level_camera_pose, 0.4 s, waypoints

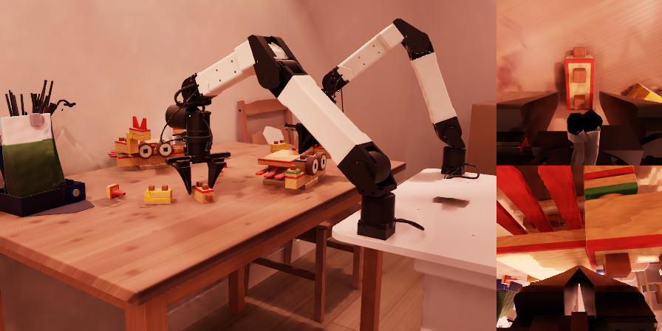R 149 243 1336, -43 70 -57, 79 -1 -61, 0. L -122 307 1162, 0 100 0, -86 0 -51, 53. Camera 334, 0 21 98, 100 0 0
R537561584457570443579499439000 L470577540500600500414500449053

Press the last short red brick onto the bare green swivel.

R539564585460574445579497438000 L470578540500600499414500450018
